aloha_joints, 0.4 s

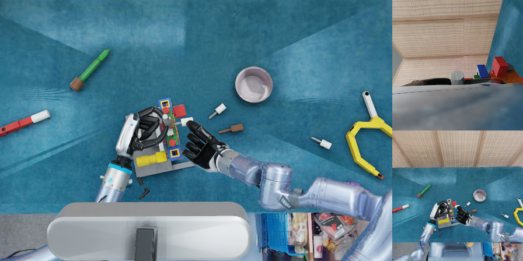R joints 60 -70 41 -110 -114 -34 -144, 407 -11 220, 88 48 2, 0 6 -100, 17, tips -14 96 110, -33 107 139, -35 76 91, -47 74 74, -61 70 60. L joints -14 -111 -33 -101 -102 -47 -199, 401 38 250, 23 -92 31, 97 25 1, 13, tips 6 97 111, 29 106 142, 31 83 91, 43 84 73, 56 79 58. Camera 235 -33 1152, 16 0 -99, 1 -100 0
[-0.245, -1.936, -0.576, -1.760, -1.785, -0.818, -3.469, 0.13, 0.006, 0.097, 0.111, 0.029, 0.106, 0.142, 0.031, 0.083, 0.091, 0.043, 0.084, 0.073, 0.056, 0.079, 0.058, 1.055, -1.224, 0.713, -1.913, -1.986, -0.592, -2.512, 0.16, -0.014, 0.096, 0.110, -0.033, 0.107, 0.139, -0.035, 0.076, 0.091, -0.047, 0.074, 0.074, -0.061, 0.070, 0.060]

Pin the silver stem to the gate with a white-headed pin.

[-0.245, -1.936, -0.576, -1.761, -1.784, -0.818, -3.469, 0.00, 0.007, 0.097, 0.111, 0.029, 0.106, 0.142, 0.031, 0.083, 0.091, 0.043, 0.084, 0.073, 0.056, 0.079, 0.058, 1.058, -1.223, 0.716, -1.917, -1.989, -0.597, -2.507, 0.20, -0.014, 0.095, 0.111, -0.033, 0.107, 0.139, -0.035, 0.076, 0.091, -0.047, 0.074, 0.074, -0.061, 0.070, 0.060]
